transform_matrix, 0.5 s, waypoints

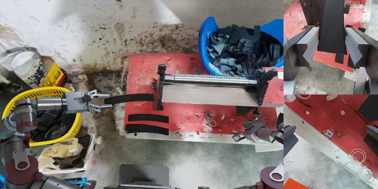R 319 -470 142, 32 0 -95, 61 -76 21, 82. L 383 196 280, 26 -79 -56, -95 -30 -2, 35. Camera 58 25 1250, 35 1 -94, 5 -100 0
right matrix: 0.723 0.613 0.319 0.319 0.647 -0.763 0.000 -0.470 0.244 0.207 -0.948 0.142; gripper: 0.082
left matrix: 0.152 -0.953 0.261 0.383 -0.541 -0.301 -0.785 0.196 0.827 -0.022 -0.562 0.280; gripper: 0.035

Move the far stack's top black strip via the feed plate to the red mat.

right matrix: 0.723 0.612 0.320 0.319 0.646 -0.763 -0.001 -0.470 0.244 0.207 -0.948 0.142
left matrix: 0.309 -0.833 0.459 0.471 -0.479 -0.553 -0.682 0.217 0.822 -0.009 -0.570 0.198; gripper: 0.020
